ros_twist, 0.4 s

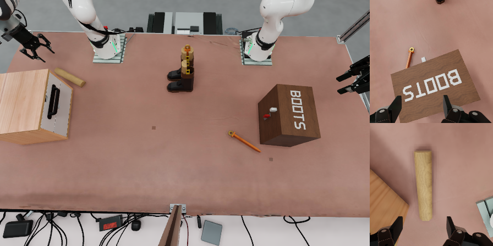R 180 -770 170, 16 29 -94, -88 48 0, 70. L 501 601 414, 4 -40 -92, -90 38 -20, 65. Camera 836 32 936, -32 -1 -95, -2 100 0

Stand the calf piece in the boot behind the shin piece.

right_twist: {linear: {x: -0.003, y: -0.025, z: -0.109}, angular: {x: 0.00, y: 0.00, z: 0.00}}
right_gripper: {position: 0.071}
left_twist: {linear: {x: 0.000, y: 0.000, z: 0.000}, angular: {x: 0.00, y: 0.00, z: 0.00}}
left_gripper: {position: 0.065}
